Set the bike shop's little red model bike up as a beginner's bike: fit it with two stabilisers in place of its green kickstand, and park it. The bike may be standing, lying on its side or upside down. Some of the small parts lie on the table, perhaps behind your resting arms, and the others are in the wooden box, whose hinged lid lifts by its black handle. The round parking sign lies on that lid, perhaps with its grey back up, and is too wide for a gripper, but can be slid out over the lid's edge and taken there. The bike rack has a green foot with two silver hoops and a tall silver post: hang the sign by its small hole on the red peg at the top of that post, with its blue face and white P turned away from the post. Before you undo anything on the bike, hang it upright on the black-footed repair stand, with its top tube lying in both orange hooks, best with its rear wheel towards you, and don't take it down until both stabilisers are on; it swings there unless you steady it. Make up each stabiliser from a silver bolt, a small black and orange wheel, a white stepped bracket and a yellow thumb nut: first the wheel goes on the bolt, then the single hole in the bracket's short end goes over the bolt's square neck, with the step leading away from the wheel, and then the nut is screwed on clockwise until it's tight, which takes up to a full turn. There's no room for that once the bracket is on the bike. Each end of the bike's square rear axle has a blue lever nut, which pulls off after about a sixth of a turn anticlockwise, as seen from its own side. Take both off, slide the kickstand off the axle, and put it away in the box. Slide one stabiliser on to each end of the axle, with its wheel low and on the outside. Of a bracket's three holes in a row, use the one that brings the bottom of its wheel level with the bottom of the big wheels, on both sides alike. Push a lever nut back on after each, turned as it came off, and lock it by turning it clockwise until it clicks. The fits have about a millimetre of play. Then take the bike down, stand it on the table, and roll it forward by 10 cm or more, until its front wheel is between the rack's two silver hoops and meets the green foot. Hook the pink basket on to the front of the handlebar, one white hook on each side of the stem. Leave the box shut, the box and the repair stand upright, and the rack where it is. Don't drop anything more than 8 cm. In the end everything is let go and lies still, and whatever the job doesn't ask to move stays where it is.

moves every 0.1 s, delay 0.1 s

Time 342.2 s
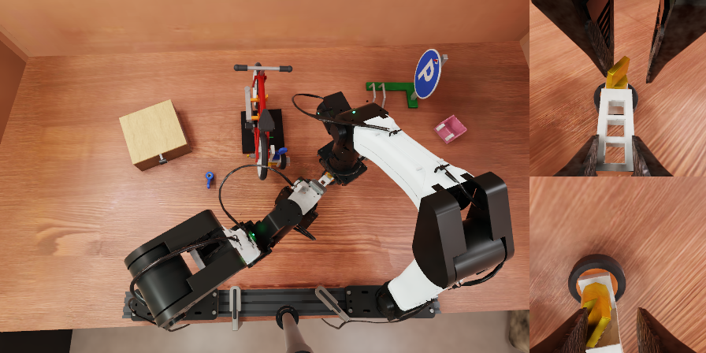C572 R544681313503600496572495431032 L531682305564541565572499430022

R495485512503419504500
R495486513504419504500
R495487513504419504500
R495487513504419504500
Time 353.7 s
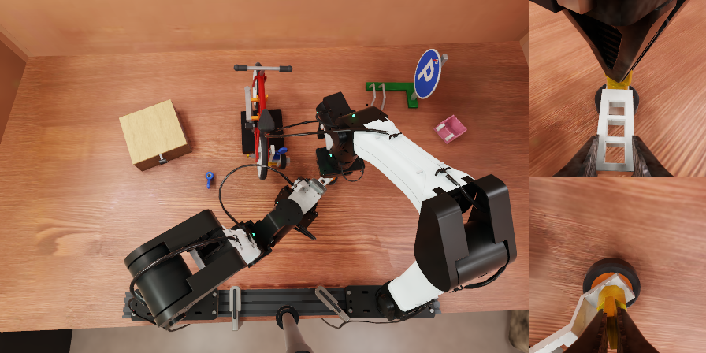C572 R542682315500600502599499514008 L531682306563541566572500430022

R500501499500512500500
R500501499500511501500
R500501499500511501500
R500501499500510501500
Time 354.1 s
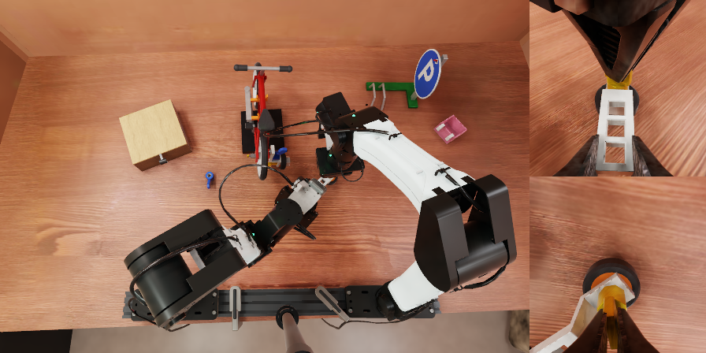C572 R542682315501600502599499513009 L531682306563541566572500430022

R501501499500510500500
R501501499500510500500
R501500500500501501490
R500500502500492501493
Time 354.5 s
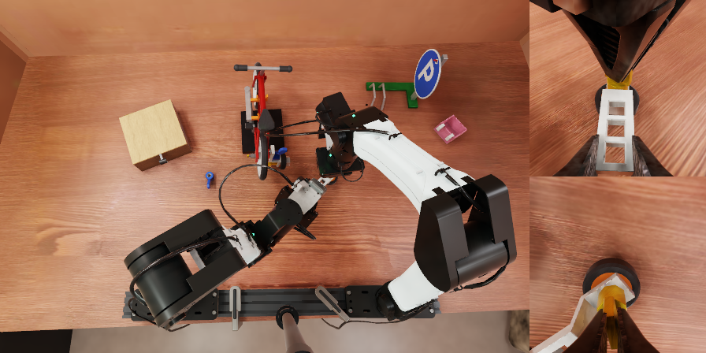C572 R542682315501600502599499512009 L531682306563541566572500430022

R500500501500488501493 L500501500499500500518
R500500501500485500493 L500500500499500500518
R500500501500489501495 L502501498499502501511
R500500502500491500500 L502502497500503502500
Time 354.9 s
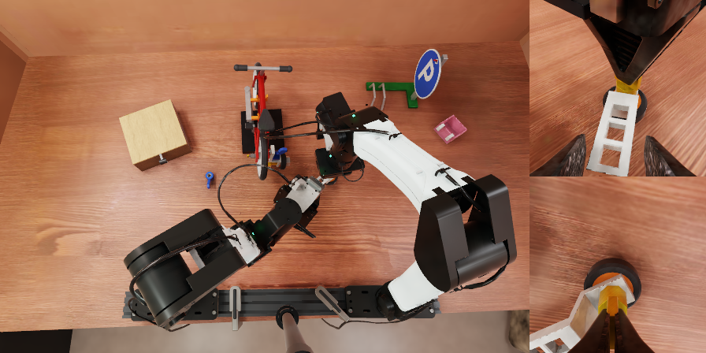C572 R542682315500600502598500519005 L530682307562540567574498433039

R500500501500493500500 L494500486500503503500
R501500501500494500496 L485499475500503504500
R501500502500494500496 L479493472500502503500
R501500502500494500496 L477491477500501503500
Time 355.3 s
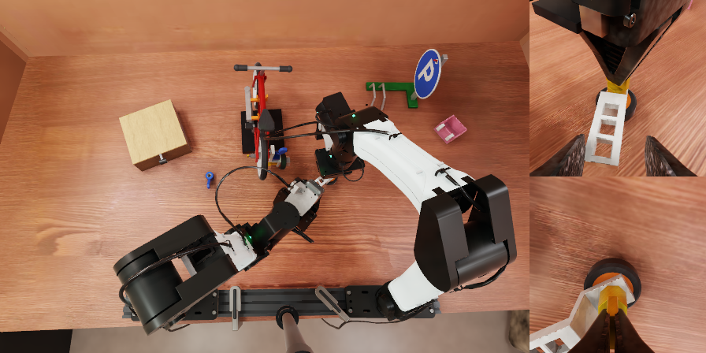C572 R542682315500600502598500521005 L528678302564539566572498431039

R500500501500495500496 L483496487
R500500501500497500496 L489502492
L491512494499500505500
L491515494499500505500
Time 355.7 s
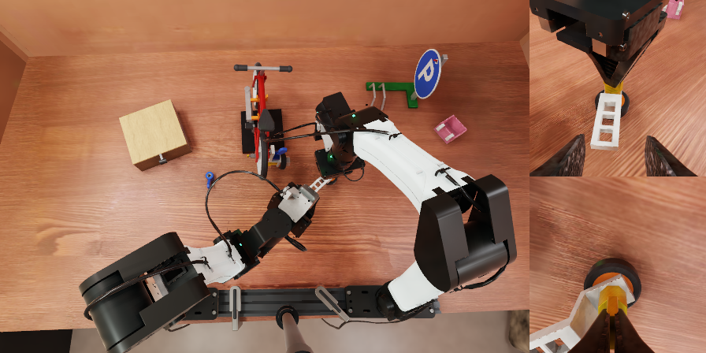C572 R542682316500600502597499525005 L527673300566536566572497430039

L491514494499500505500
L491514494499500505500
L494510496499500504500
L496506498500499503500
